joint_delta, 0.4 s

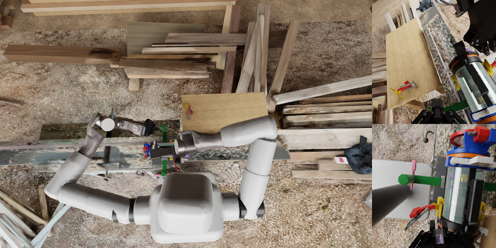R joints 117 13 -114 -117 102 49 5, 237 59 252, -4 24 -97, 99 10 -1, 10. L joints -71 72 78 -102 -40 -12 -64, 380 143 316, -1 -82 -58, -90 26 -35, 0. Camera 55 -8 1349, 32 0 -95, -3 -100 -1

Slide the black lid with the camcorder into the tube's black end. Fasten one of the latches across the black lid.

R471706415389129225741490 L474551506309591541431500
